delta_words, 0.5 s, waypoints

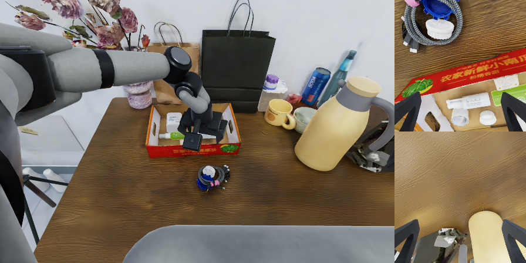R 400 290 187, 0 100 0, -86 0 50, 89. L 24 445 406, 8 100 5, -96 6 29, 86. Base. Camera 554, 1 71 70, 100 -1 0

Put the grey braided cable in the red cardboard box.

R right 0 L right 16 down 17 near 77 tipnear 4 cw 22 tipleft 1 open 2 B500500500
